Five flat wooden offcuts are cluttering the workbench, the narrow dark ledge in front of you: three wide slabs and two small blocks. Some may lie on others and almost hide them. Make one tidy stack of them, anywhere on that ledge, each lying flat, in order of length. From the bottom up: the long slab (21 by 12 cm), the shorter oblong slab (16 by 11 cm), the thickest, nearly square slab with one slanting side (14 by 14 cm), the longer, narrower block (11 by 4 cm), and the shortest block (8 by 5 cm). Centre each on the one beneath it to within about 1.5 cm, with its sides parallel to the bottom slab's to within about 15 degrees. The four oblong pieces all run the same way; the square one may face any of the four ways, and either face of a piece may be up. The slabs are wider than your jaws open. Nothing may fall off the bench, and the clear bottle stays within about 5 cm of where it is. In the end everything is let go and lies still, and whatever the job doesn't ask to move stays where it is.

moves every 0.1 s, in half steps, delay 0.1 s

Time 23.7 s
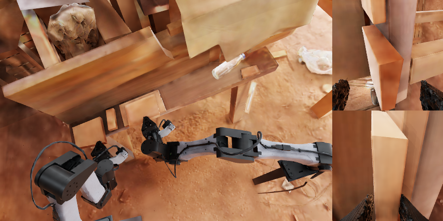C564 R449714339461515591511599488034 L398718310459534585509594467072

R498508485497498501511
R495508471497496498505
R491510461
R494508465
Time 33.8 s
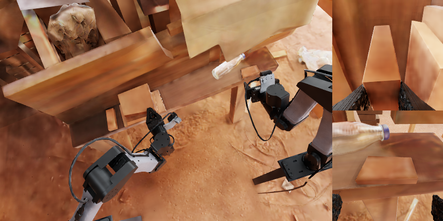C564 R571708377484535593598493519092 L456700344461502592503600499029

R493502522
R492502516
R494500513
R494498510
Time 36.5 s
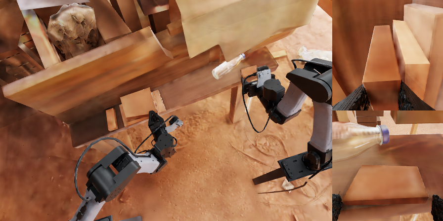C564 R570712386483533593598495520092 L456706343461505592498600494029

R494514525 L502522494
R495514518 L502520494
R497516512 L502518494
R500516504496500495490 L502516494498504499515
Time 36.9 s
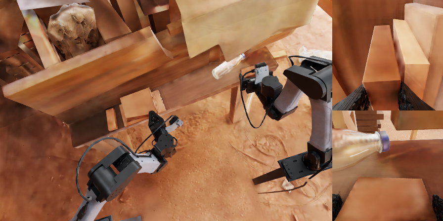C564 R569712391482531593598496520092 L456706343460505592499600495029

R501518498494500494490 L502514494498504499515
R503518495494500494460 L501512491498504499531
R503518495493500496460 L502522489492504505519
R503518495493500496460 L507528474489506507513
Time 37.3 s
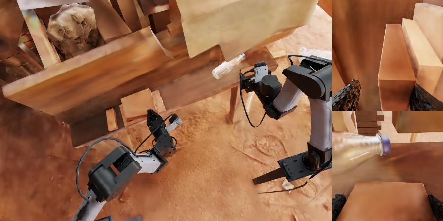C564 R568712392482530594598496520083 L456703343458502591504600500054

R503518495493500496460 L513534461485508512505
R504516493493500496460 L514534440486508508500
R504514493493500496490 L515534424485508505500
R504502490493500496490 L495514433494504487500
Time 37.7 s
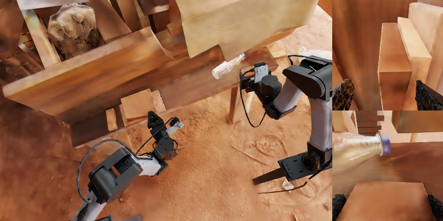C564 R568712392482530594598496521083 L457707338460504592501600496063

R503488488493500496490 L473486452504496467500
R501468484493500496490 L453466470510492450500
R498448480493500496490 L443462478514490440500
R481444469495498497490 L435472480512490436500
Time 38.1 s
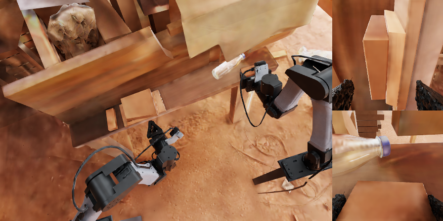C564 R568710392482531593598496520083 L456708330462509592511599495063

R467458458493496496490 L430484484509490437500
R445488444490492494490 L432492483509492437500
R438504437488492493490 L440492483509494437500
R463508453490498494490 L458496488505498451500
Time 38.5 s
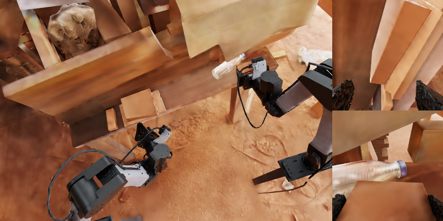C564 R560701389475529592596496527083 L446705328459515590538593502063

R465502459492502495490 L461494487505498451500
R458494462495502497490 L458494488505498451500
R460488466 L457494485504498455500
R445482468499502502490 L456494487504498455500
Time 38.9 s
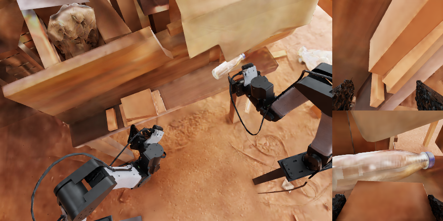C564 R549703381470534589594493534083 L440705326461521590558581507063

R439476476502504504490 L456494487505498454500
R440476479504504505490 L457496485504498455500
R437482477502502504490 L454496490505498454500
R438494475500502500490 L455500493508498450500
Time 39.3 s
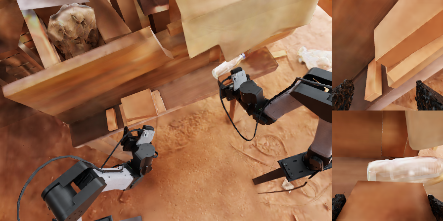C564 R539700378466532588592494538083 L435705325463525589570571510063

R446504478 L459502493505498454500
R441508477495502497490 L457502497509498449500
R440510479495504497490 L458496502513498442500
R453508485496504495490 L464492501513498449500
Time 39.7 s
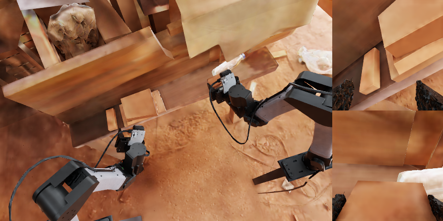C564 R525698374461530587590495542083 L427708325465531588582556513063

R446508485496504495490 L463490503514498445500
R443508485496502495490 L465490504517500440500
R455508488496504495490 L470486502516500449500
R452508486496502495490 L467488503515498446500
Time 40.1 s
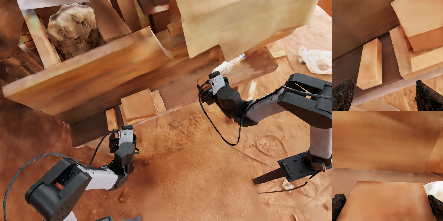C564 R516697373458529586589496545083 L420710325467535588590541517063

R451508488497502493490 L468488506517500440500
R453508489497502493490 L456490506517498435500
R461508487496502495490 L454492509517498435500
R486512489495506492490 L469490519518500445500
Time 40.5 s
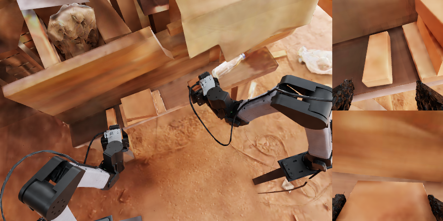C564 R506696372455528585587496548083 L412713327471539587595520522063

R500514493495508492490 L483488523516504456500
R506516494495508492490 L494492517513506468500
R506514494496508495490 L497500517509506478500
R506512494498508496490 L499504516506506483500
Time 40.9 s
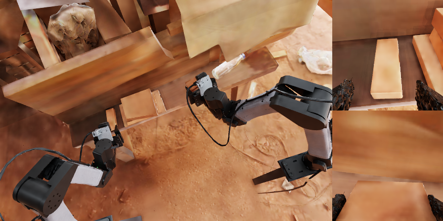C564 R505696372455529584587495549083 L407713330476539589597503525063

R504510493498508496490 L499502521507504485500
R504510493498508496490 L498496522509504486500
R504508493498508496490 L498494518507504488500
R504508493497506498490 L497494517506504490500
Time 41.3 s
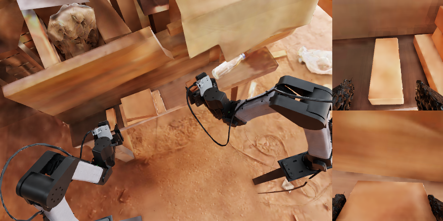C564 R505697372455530584587495548083 L406714332477540589597501524063

R504508493497506498490 L497494517506504490500
R504508493497506498490 L499496513505504492500
R504508493498506496490 L500496507505504492500
R503508492498506496490 L502494504505504492500
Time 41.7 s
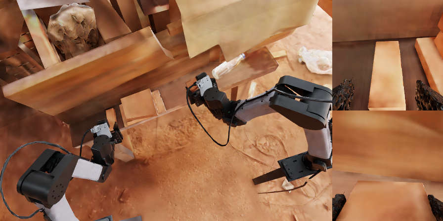C564 R505697372455530584587495548083 L405715334478540589597500524063

R503506495498506496490 L502492504505502492500
R503506495498506499490 L501492503507502493500
R502504497498506499490 L501492503507502493500
R502504497 L501492503504502493500
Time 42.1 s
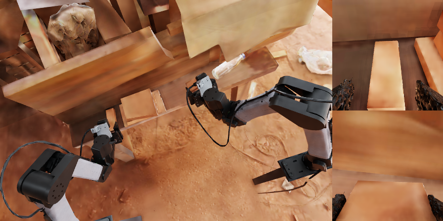C564 R505697371456530584588495548083 L405715334478540589597499524063

R502504497 L501492503504502493500
R502504497 L501490503504502493500
R502504497 L500492500504502493500
R502504497 L500492500504502493500
R502504497 L500492500504502493500
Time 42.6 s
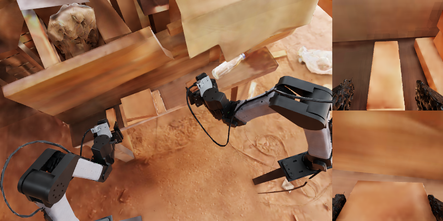C564 R505697371456530585588495547083 L405715335478539589597499524063

R502504497 L500492500504502493500
R503504499 L500492500504502493500
L500492500504502493500
L500492500504502493500
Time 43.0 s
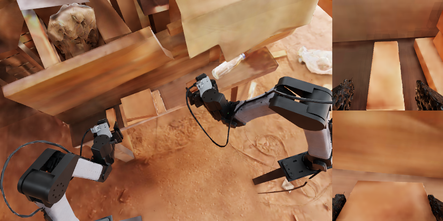C564 R505698371458531585589495546083 L405715335479539590597498523063

L501494498503502495500
L502496497
L500496496
L500498496
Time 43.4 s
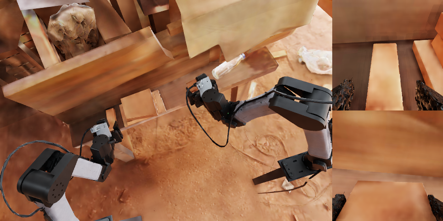C564 R505698371458531585589494545083 L406714335480539590597497523063

L500498496
L499498494
L499498494
L499498494
L499498494
L499498494
L498502499
L498506503
L494518513
L494530525
L494534529
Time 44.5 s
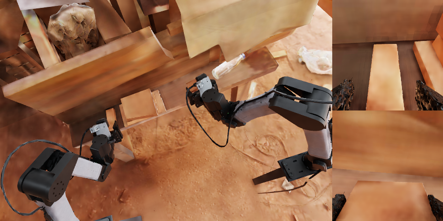C564 R505698371458531585589494545083 L405717336480539590597496523063

L498528529
L502516520504500498496
L503510514
L504504509503502499478
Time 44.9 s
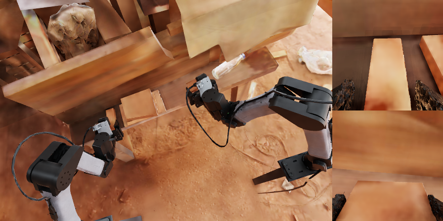C564 R505698371458531585589494545083 L404721339480539590597496524061

L503500507503502499480
L503500507503500499489
L501502506
L501502506
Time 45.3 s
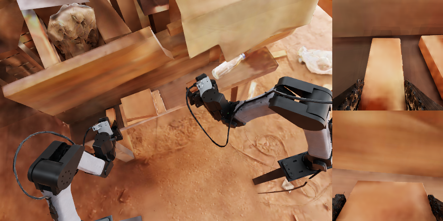C564 R505698371458531585589494545083 L404721340480539590597496523042

L501502506
L501502506502500501474
L501502506502500501474
L501502503502500501475
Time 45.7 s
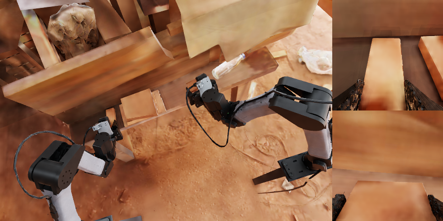C564 R505698371458531585589494545083 L404721340480538590597495523041

hold
hold
L502498501
L502494501
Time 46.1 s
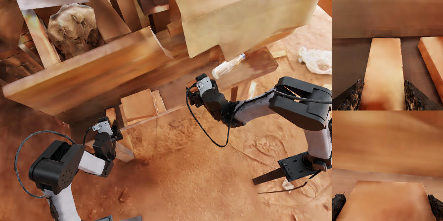C564 R505698371458531585589494545083 L404721340480538590597495523041

L503474499
L503454495
L507428493500504500490
L511406490502508501490
L520404487501522503490
L527420484498534503490
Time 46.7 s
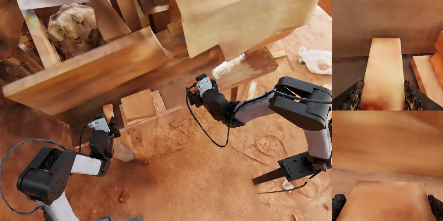C564 R505698371458531585589494545083 L405709341482534592597493522041

L534438484493546507490
L538448484494552510490
L551462490496558510490
L564472493496562510490
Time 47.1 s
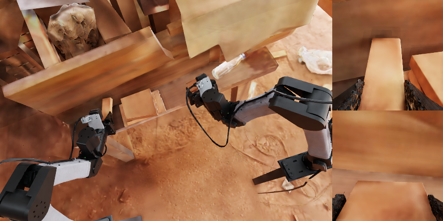C564 R505698371458531585589494545083 L409696342501532595600493501041

L571486500499566509490
L576480507503566507490
L576472517510566506490
L576480517508566505490
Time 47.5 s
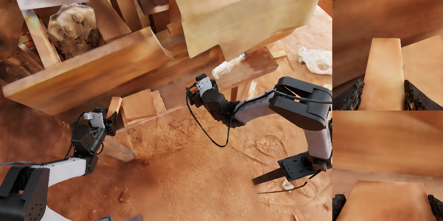C564 R505698371458531585589494545083 L416695343524532592597494477041

L575498512505566508490
L574506506503566507490
L573504504503566507490
L572504503503564507490
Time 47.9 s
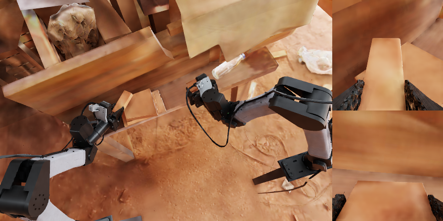C564 R505698371458531585589494545083 L425693347549528583587497450041

L554504496501548506490
L546510494501546506490
L539518494500546504490
L534518498500542504490
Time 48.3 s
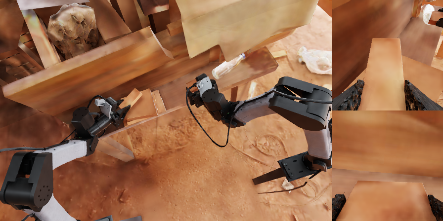C564 R505698371458531585589494545083 L434692350568526569571501430041

L528520494498540503490
L525520490498536503490
L521522492498536503490
L520522491496534502490
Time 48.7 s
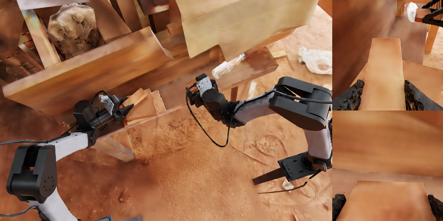C564 R505698371458531585589494545083 L436693352576526560561504421041

L518522490496532502490
L516522489496530502490
L514518485494522501490
L509516482493516500490
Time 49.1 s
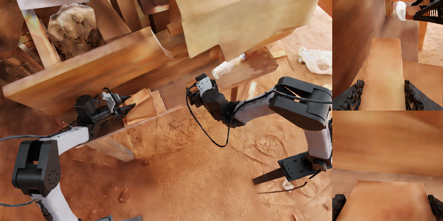C564 R505698371458531585589494545083 L438695354582526551551506414041

L507514481493512500490
L505512484493510500490
L503510488493508500490
L503510488493508500490
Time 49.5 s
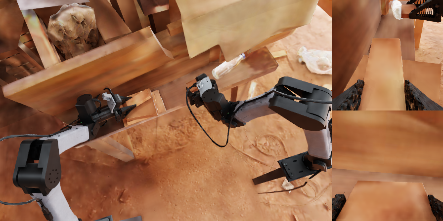C564 R505698371458531585589494545083 L439696353583526549549506413041

L502508489494508498490
L502508489494506498490
L504508490494506498490
L504508490494506498490
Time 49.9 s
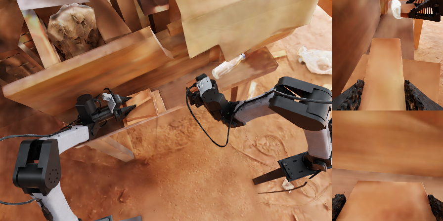C564 R505698371458531585589494545083 L439696353584526548549505413041

L504508490494506498490
L504508490494506498490
L504508490494506498490
L504508490494506498490
L504508490496506500490
L503506492496504500490
L500504496
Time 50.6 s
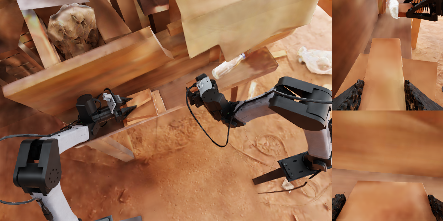C564 R505698371458531585589494545083 L439697352585527546547504412041

hold
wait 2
L498504499500502504490
L498508499500502507490
L498516499501502510490
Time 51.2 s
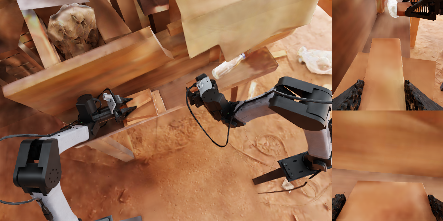C564 R505698371458531585589494545083 L439697352585527545546503411041

L497524498502502515490
L497528498500500514490
L496532500500498514490
L496530502501496510490
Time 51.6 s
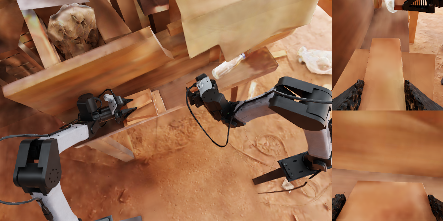C564 R505698371458531585589494545083 L439699351585531544544506410041

L497528505499496509490
L497520505500496507490
L497516505500496507490
L498516503498494506490
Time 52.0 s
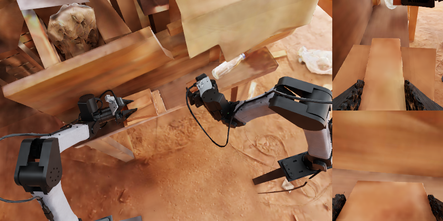C564 R505698371458531585589494545083 L439700351585532543543508410041

L498516503498494506490
L498516503498494506490
L498516503498494506504
L498516503497494505500
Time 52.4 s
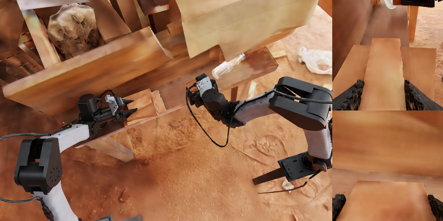C564 R505698371458531585589494545083 L439700351585532543543508410041

L498516503497494505500
L498516503497494505490
L498516503498494506490
R498500499 L497508505500494504514
